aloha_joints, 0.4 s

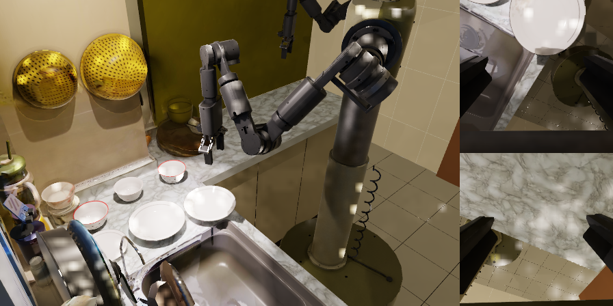R joints -39 54 77 -101 55 138 27, 466 -424 332, 2 0 -100, 0 -100 0, 78. L joints -126 -79 111 -110 -34 140 -39, 454 427 269, -6 1 -100, 2 -100 -2, 78. Torso joints 340. Base. Head 0 41. Camera 12 1318 963, 33 -76 -56, -92 -40 0
[-2.191, -1.371, 1.941, -1.925, -0.589, 2.443, -0.676, 1.00, -0.676, 0.934, 1.340, -1.759, 0.966, 2.408, 0.463, 1.00, 0.340, 0.000, 0.000, 0.000, 0.000, 0.717]

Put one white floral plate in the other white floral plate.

[-2.191, -1.371, 1.941, -1.925, -0.589, 2.443, -0.676, 1.00, -0.676, 0.934, 1.339, -1.759, 0.965, 2.408, 0.463, 1.00, 0.340, 0.017, 0.001, -0.040, 0.000, 0.717]
